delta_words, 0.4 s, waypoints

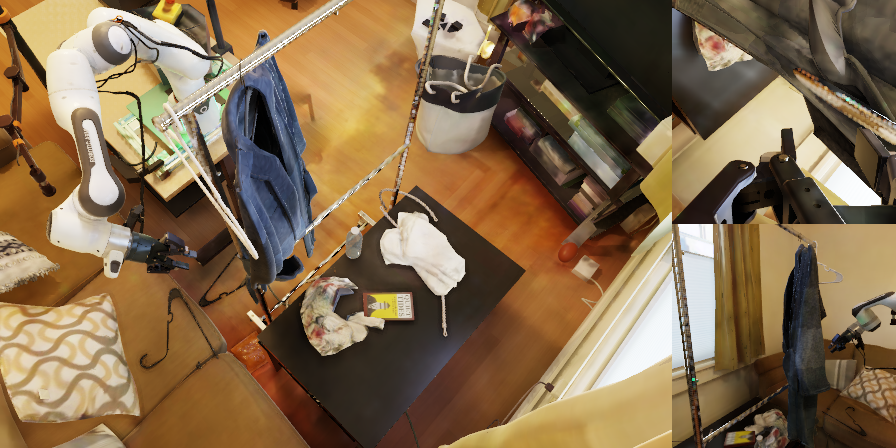R -393 1271 539, 79 61 1, 55 -73 40, 45. Camera 1827, 0 89 46, 100 0 0

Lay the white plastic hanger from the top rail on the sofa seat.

R right 13 up 172 away 33 tipaway 8 cw 4 tipright 5 close 1
